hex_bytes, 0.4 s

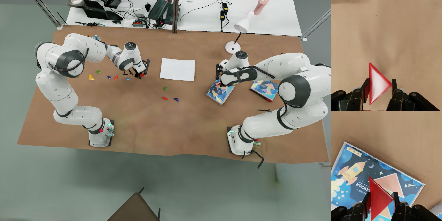R 445 1095 580, 0 100 -1, 15 1 99, 40. L -220 1114 666, 1 100 0, -17 0 -99, 40. Camera 1172, 0 95 31, 100 0 0

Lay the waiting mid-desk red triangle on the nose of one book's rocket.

2099197FF7EE7FC9AEFF3C748A98067F67FC740FFE
